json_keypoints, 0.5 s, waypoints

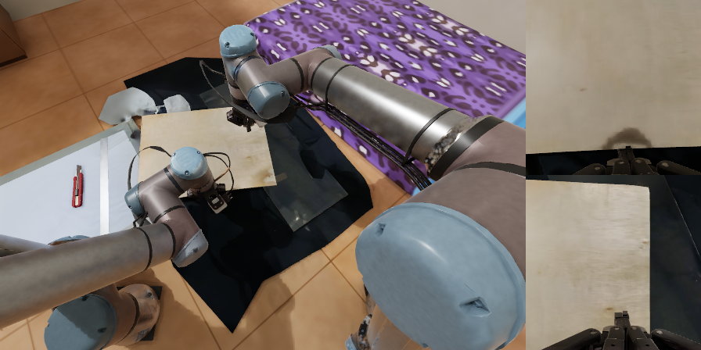R 547 44 177, 7 -3 -100, 16 -99 4, 1. L 358 190 24, 10 6 -99, 16 -99 -4, 0. Camera 84 9 758, 44 -2 -90, -1 -100 1
{"right": {"points": [538.3, 47.4, 296.4, 545.2, 54.6, 176.4, 548.5, 34.2, 177.1]}, "left": {"points": [346.6, 182.9, 142.8, 359.9, 179.8, 23.2, 356.6, 199.5, 24.0]}}

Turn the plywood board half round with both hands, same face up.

{"right": {"points": [536.3, 42.3, 299.4, 543.7, 49.6, 179.5, 546.9, 29.8, 180.1]}, "left": {"points": [349.8, 183.3, 144.2, 363.3, 179.6, 24.6, 360.0, 199.6, 25.4]}}
